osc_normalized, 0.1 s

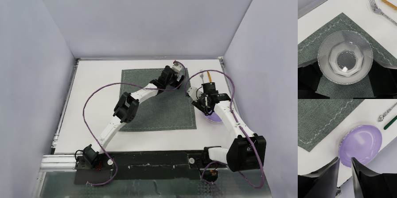R 276 -309 120, 43 1 -90, 72 -61 33, 24. L 535 -178 49, 68 -61 -40, -67 -75 0, 91. Camera -161 15 957, 51 -1 -86, -1 -100 0

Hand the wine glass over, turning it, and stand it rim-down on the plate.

[0.000, 0.000, 0.000, 0.001, 0.000, 0.005, 0.44, -0.002, 0.001, -0.004, 0.000, 0.000, 0.000, -1.00]
